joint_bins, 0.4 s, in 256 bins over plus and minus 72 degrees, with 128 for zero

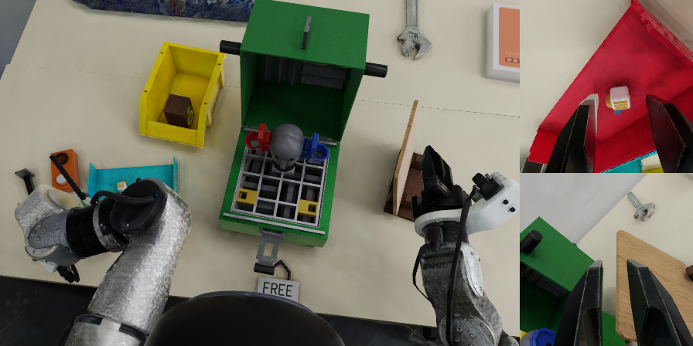R joints -9 -62 7 -37 102 -15 -38, 342 -209 190, 99 -2 -16, -13 -71 -70, 14. L joints -99 8 128 -19 -10 57 76, 243 259 20, 16 -16 -97, 68 74 -1, 32. Camera 81 -3 683, 40 4 -92, 11 -99 0

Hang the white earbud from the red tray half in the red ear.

128 128 128 128 128 128 128 40 128 128 128 128 128 128 128 101
